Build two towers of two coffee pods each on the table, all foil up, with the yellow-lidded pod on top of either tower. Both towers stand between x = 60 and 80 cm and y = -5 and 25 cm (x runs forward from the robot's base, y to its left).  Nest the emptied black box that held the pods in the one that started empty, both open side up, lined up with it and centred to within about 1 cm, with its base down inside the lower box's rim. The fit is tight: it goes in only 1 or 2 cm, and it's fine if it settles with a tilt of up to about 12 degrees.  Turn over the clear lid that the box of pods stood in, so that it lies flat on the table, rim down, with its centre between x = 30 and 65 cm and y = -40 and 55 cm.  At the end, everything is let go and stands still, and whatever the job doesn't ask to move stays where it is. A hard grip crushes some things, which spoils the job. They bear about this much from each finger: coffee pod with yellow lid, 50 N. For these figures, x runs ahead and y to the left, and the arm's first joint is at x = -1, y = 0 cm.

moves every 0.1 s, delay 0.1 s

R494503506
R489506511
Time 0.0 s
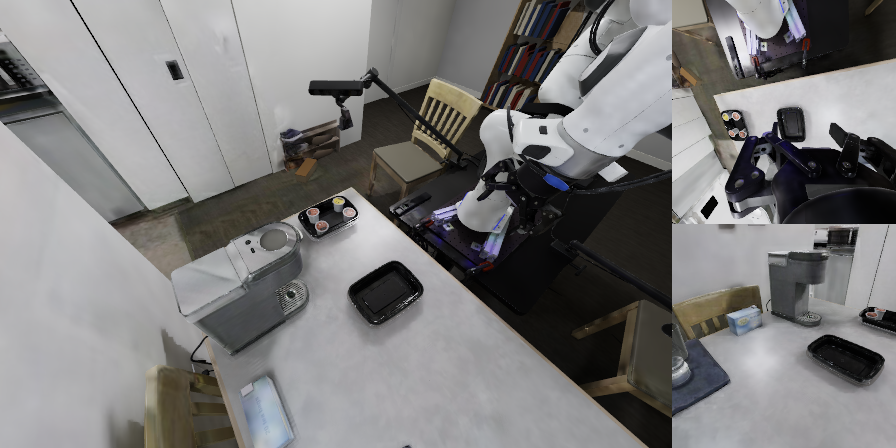C548 R585600343489598518538521410088e663516427

R475514526499502500500
R461521539498503500500
R448529553497503500500
R442533561496504499500
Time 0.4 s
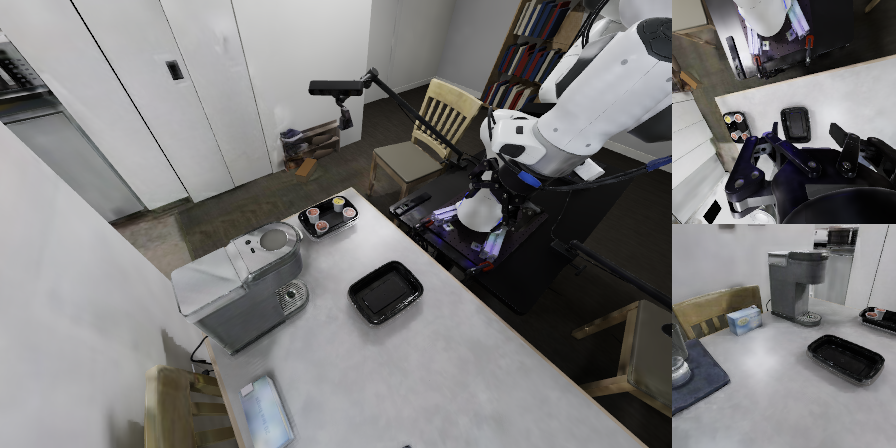C548 R578603349490598518535520409088e663516427

R440535565496504499500
R440536565496505499500
R440536563495505499500
R440536562495506499500
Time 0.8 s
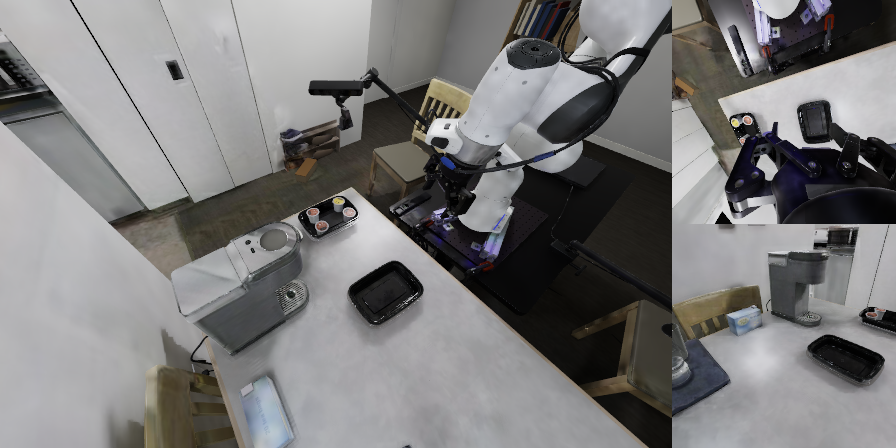C548 R560613368493599514529515405088e660515425

R439537562495506499500
R439537562496506499500
R438538562496506498500
R436536562497506498500
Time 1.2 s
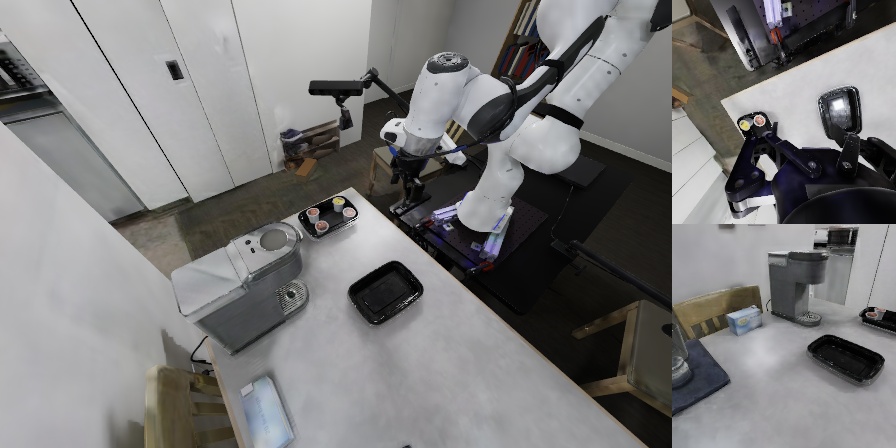C548 R543623387495600508520508402088e649512421

R434539561497506498500
R433543559497506498500
R439555552497506497500
R444565547497506497500
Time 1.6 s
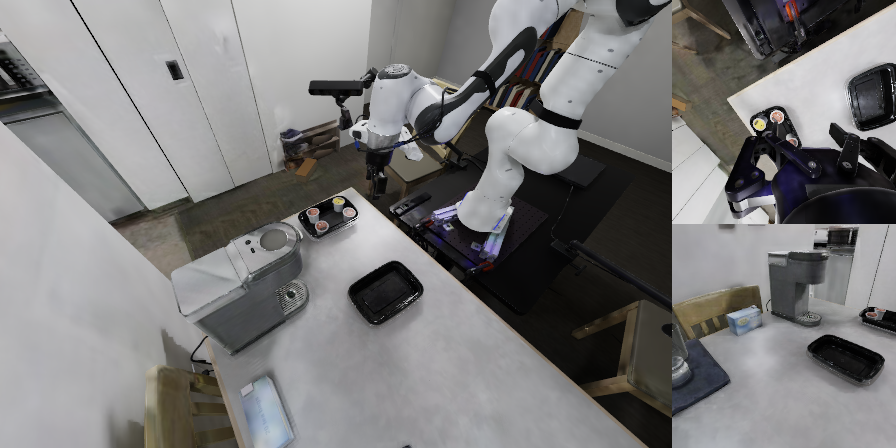C548 R526635405497600504512504401088e631511416

R454577536497505497500
R463585528498504498500
R473579518
R481570511
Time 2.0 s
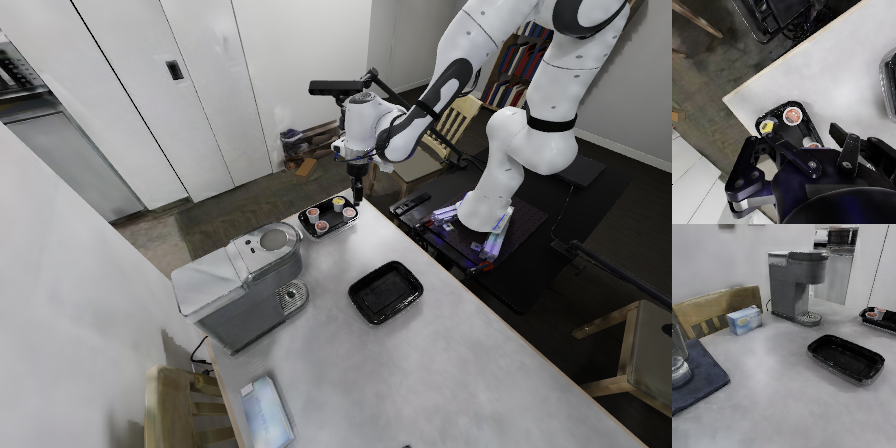C548 R515656416500600500505500400088e607515411

R486551505
R489536502
R490518501
R492507501
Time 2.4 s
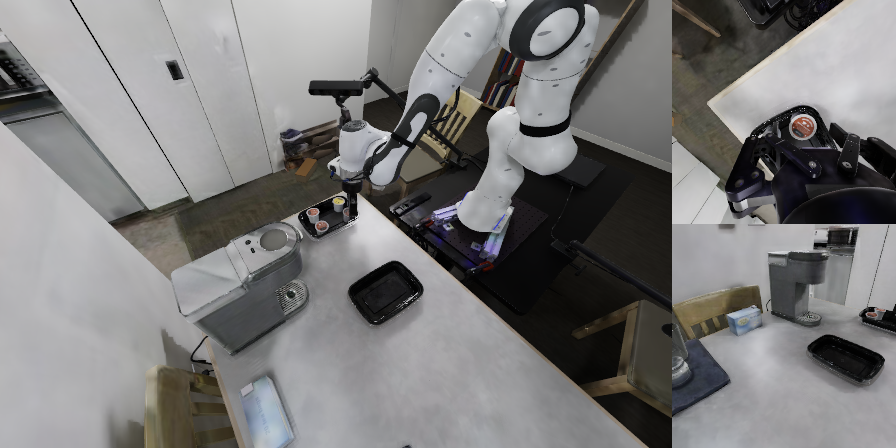C548 R513673418501600501504501400088e592523407

R493500501
R494498500
R495498500
R496498500
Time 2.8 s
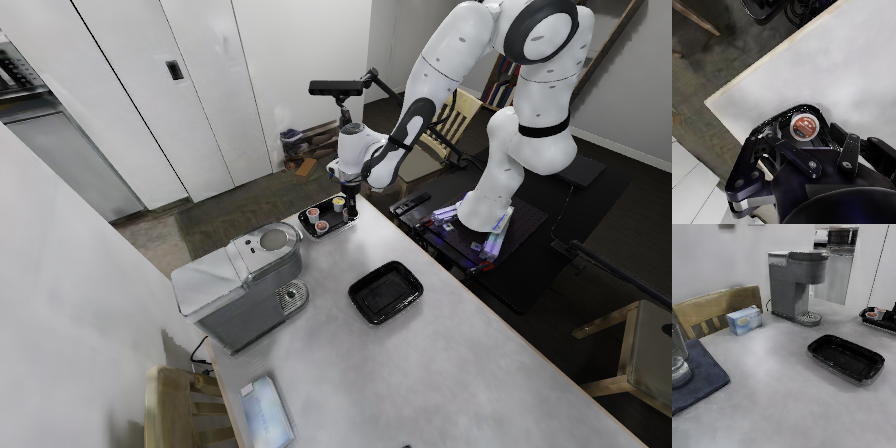C548 R512674418501600501504501400088e590524407

R497499500
R498499501
hold
hold
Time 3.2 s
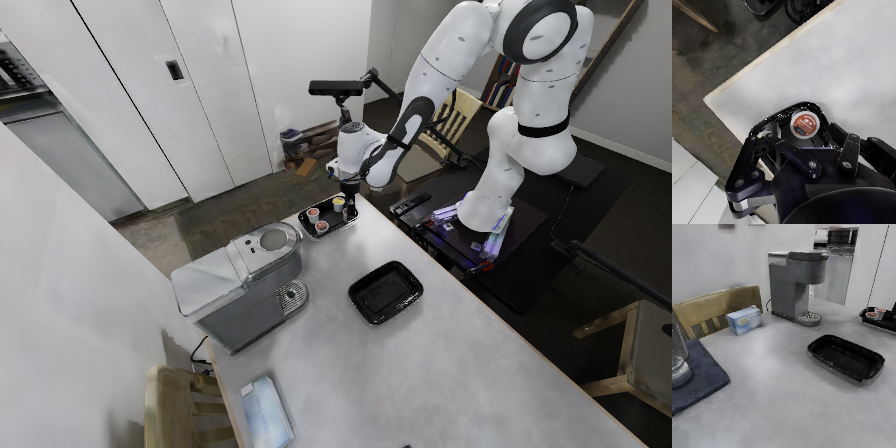C548 R511674418500600500505500400088e590524407

hold
hold
R500500499500500500460
R500500500500500500460
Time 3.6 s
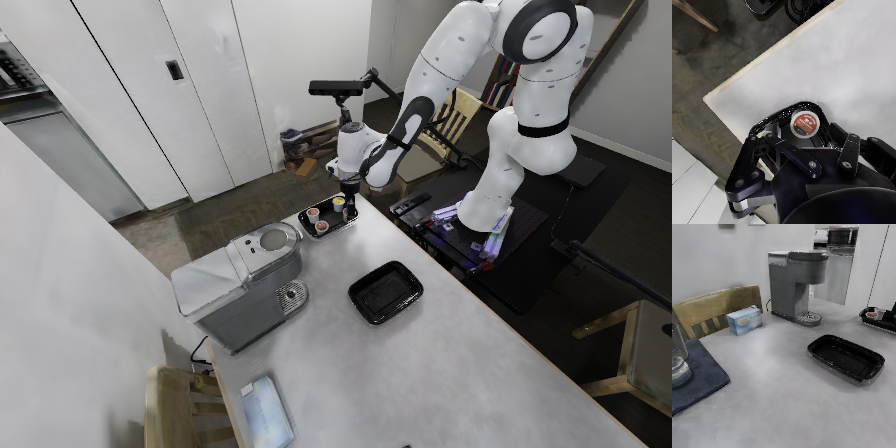C548 R511674418500600500505500400087e590524407

R501500500500500500460
R501500500500500500460
R501500500500500500460
R501500500500500500460
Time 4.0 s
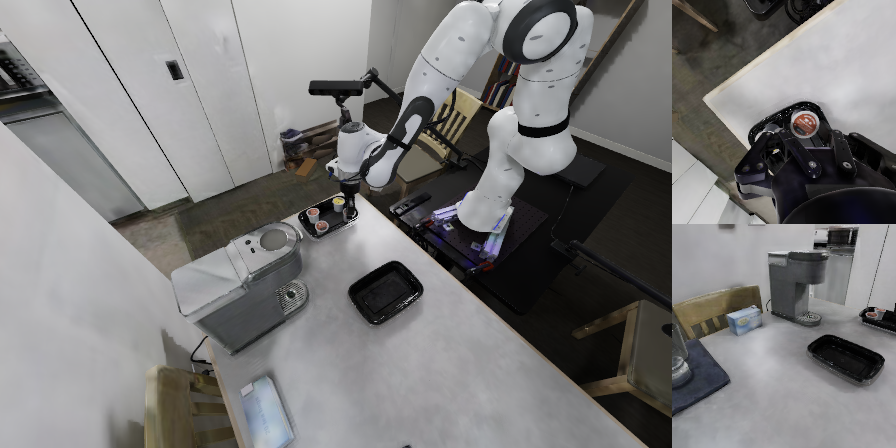C548 R511674418500600500505500400053e590524407

R499491500500500500460
R497483500500500500460
R495462496500499500460
R495444492500498499490
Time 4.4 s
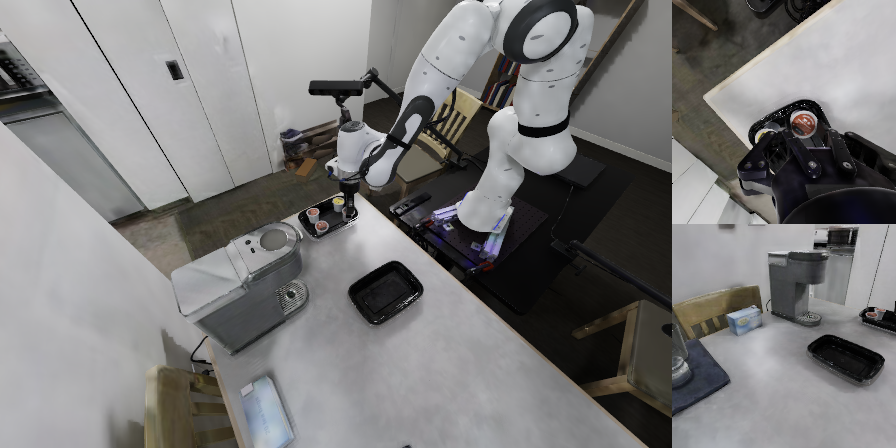C548 R510672418499600500505500400048e591523407

R502438475500496498490
R509440460501495497490
R520458438501492496490
R527475423502490496490
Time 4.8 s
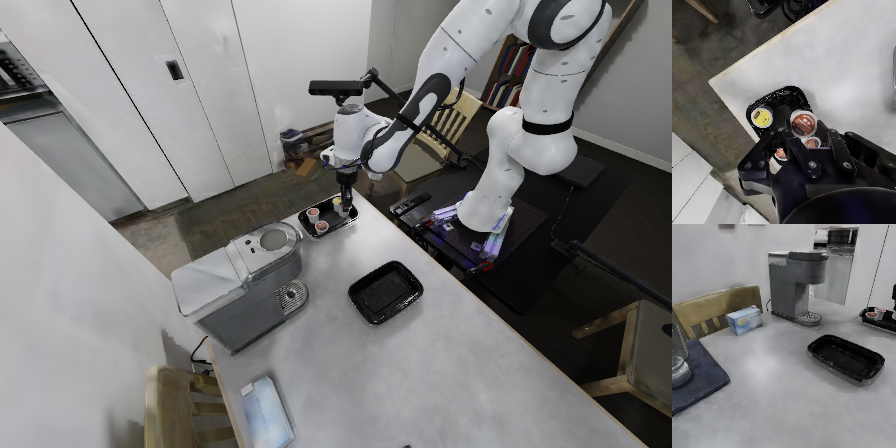C548 R507657410498600498512498401048e599518408

R531490415503487496490
R532497413504486496490
R529499415504485496490
R524498417504484496490
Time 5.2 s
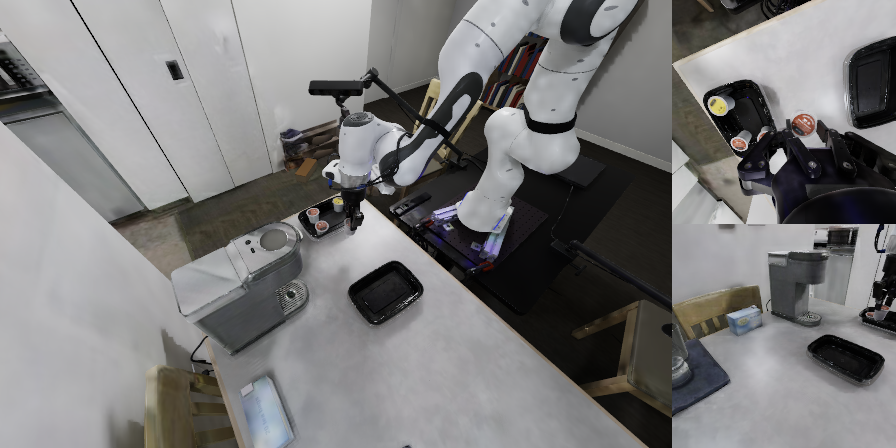C548 R513653382499600497528498404048e605516403

R517498419504484496490
R509498418505483496490
R502501417505483496490
R497503416505482496490
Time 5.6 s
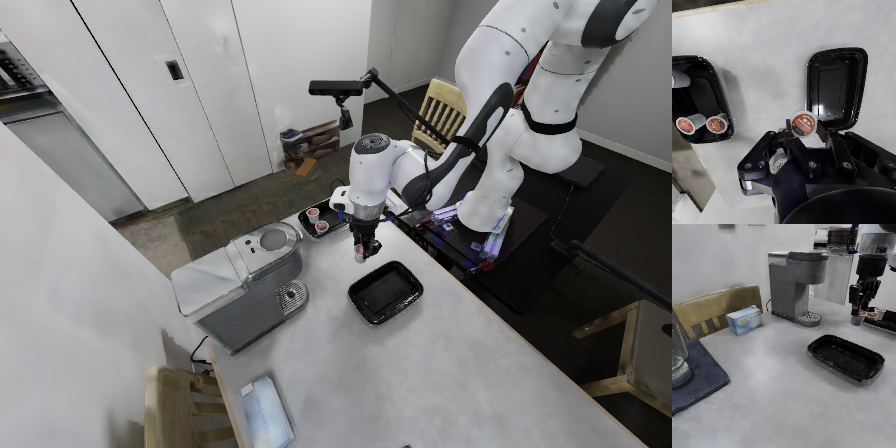C548 R519652354501600497547497412048e605517397

R493505415506482497490
R490507415506482497490
R488507414506482497490
R487507413506482497490
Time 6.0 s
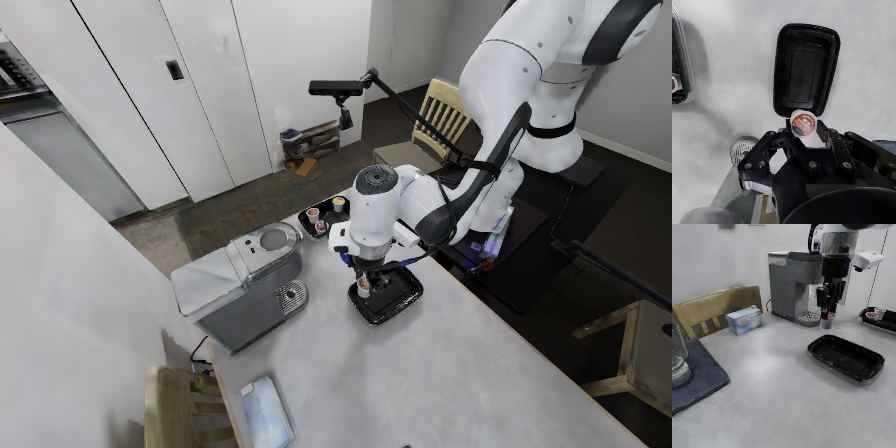C548 R519651326503600498563496423048e599523387

R486508413506482497490
R485508413506482498490
R485517418506484498490
R484525423506486499490
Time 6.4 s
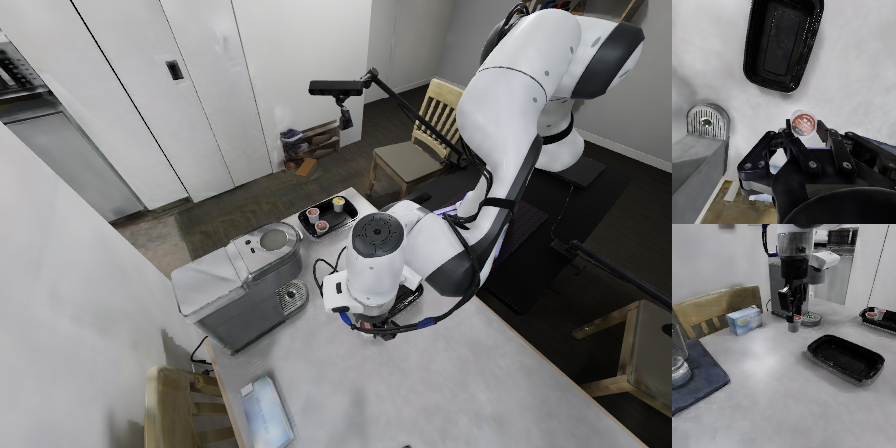C548 R518651299506600499576495435048e591534376

R485545442506488499490
R486561459506490499490
R488563480506493500490
R489557493506496500490
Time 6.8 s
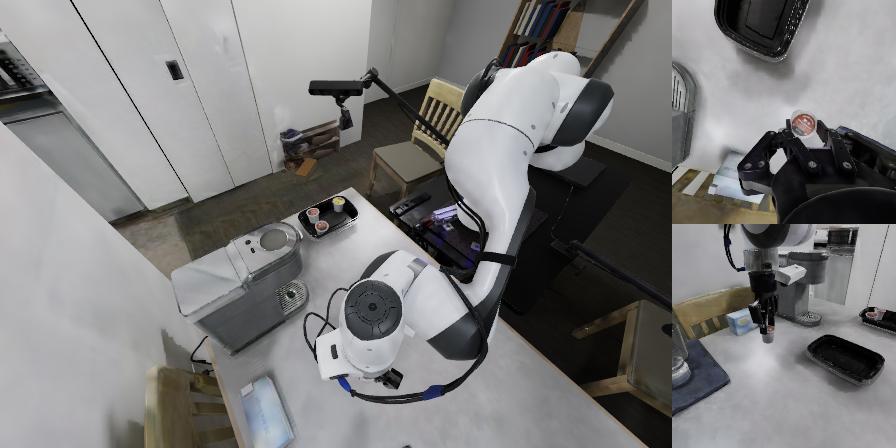C548 R517661280507600500583494445048e585549365

R491541499505498501490
R492528499504498502490
R493515500503499503490
R494508500503499503490
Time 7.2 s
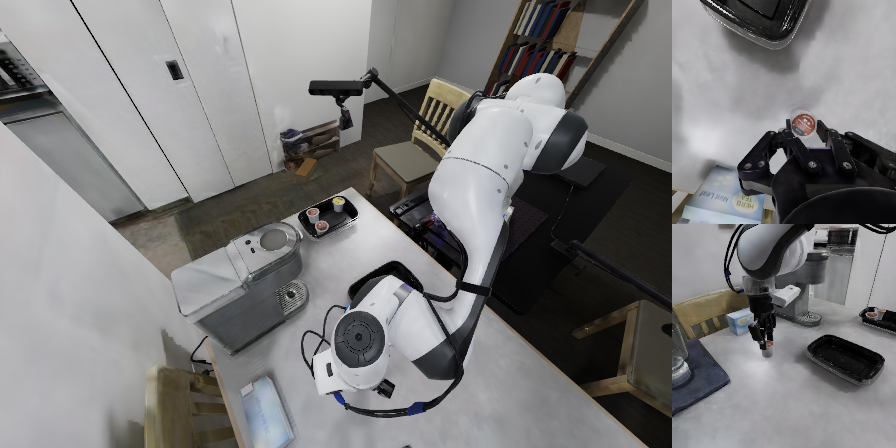C548 R516674279509600502584493446048e581559361

R495505501503499503490
R495504501503499503490
R496505502503499503490
R497506503504499503490
